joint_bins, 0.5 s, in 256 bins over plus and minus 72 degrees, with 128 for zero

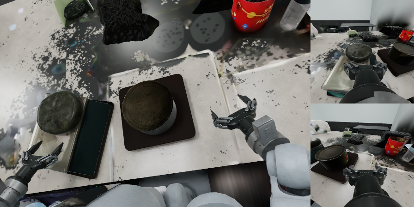R joints -121 70 71 136 22 -33 -37, 304 -333 184, 78 24 -58, 30 -96 0, 102. L joints 131 -71 -77 -138 -33 32 30, 295 337 198, 79 -23 -57, -26 -97 3, 102. Camera 105 -226 867, 34 18 -92, -16 -96 -24

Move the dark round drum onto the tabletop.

130 93 127 126 132 121 122 255 135 151 126 127 118 121 132 255
